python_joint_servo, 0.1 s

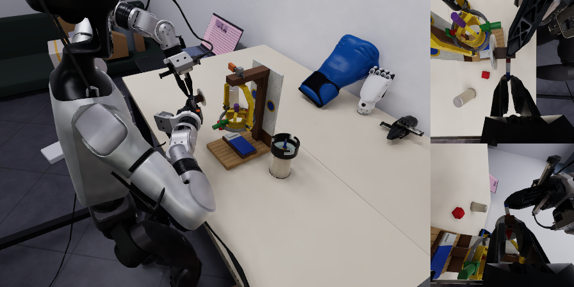R joints -41 -49 68 -38 -56 23 4, 247 55 178, 53 85 -2, -14 11 98, 16. L joints -127 82 -110 -28 -60 33 -46, 254 104 180, 15 -41 -90, -98 5 -18, 6. Camera -11 -546 585, 36 67 -65, 88 -48 -1
right.servo_j([-0.709, -0.857, 1.189, -0.666, -0.981, 0.405, 0.064])
right.gripper.move(0.016)
left.servo_j([-2.220, 1.439, -1.920, -0.483, -1.046, 0.568, -0.794])
left.gripper.move(0.006)

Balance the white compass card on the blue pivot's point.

right.servo_j([-0.706, -0.859, 1.188, -0.668, -0.982, 0.404, 0.069])
right.gripper.move(0.000)
left.servo_j([-2.276, 1.417, -1.906, -0.535, -1.083, 0.685, -0.739])
left.gripper.move(0.000)
